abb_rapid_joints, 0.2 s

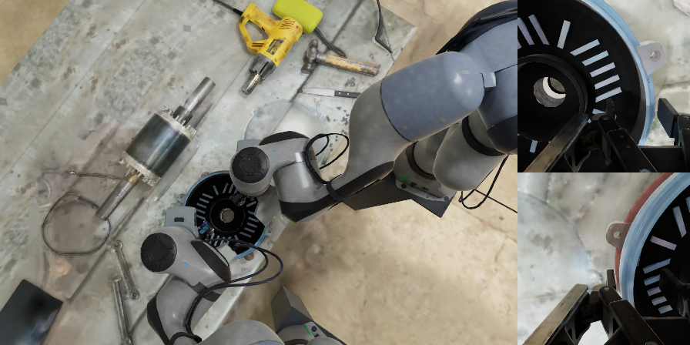R joints 5 8 39 -137 -8 143 60, 358 20 107, 0 1 -100, 16 99 1, 49. L joints 10 -8 -24 -153 -10 145 5, 397 229 108, -3 -4 -100, 18 98 -4, 48. Camera 279 108 1130, 9 -13 -99, -82 -57 0
T_ROB_R: MoveAbsJ [4.7,7.6,38.9,-136.7,-8.4,142.8,59.6], vmax, fine, tool0;
T_ROB_R: g_MoveTo 48.7;
T_ROB_L: MoveAbsJ [10.2,-8.2,-24.5,-152.8,-10.1,144.9,4.9], vmax, fine, tool0;
T_ROB_L: g_MoveTo 48.2;

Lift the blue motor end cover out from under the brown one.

T_ROB_R: MoveAbsJ [4.7,8.2,38.5,-138.0,-9.9,144.5,60.7], vmax, fine, tool0;
T_ROB_R: g_MoveTo 48.3;
T_ROB_L: MoveAbsJ [11.1,-7.1,-25.3,-154.2,-6.2,148.1,1.4], vmax, fine, tool0;
T_ROB_L: g_MoveTo 48.5;
